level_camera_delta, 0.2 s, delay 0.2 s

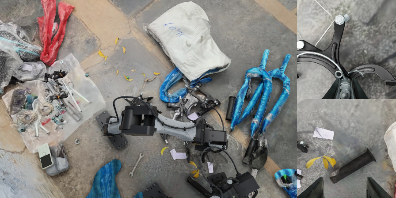R 277 911 -102, 16 99 5, 28 0 -96, 47. L 272 1013 76, 38 92 -6, -16 0 -99, 14. Camera 1068, 0 96 27, 100 0 0

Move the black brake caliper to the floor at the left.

R500500500500500500501 L500464500499500499486
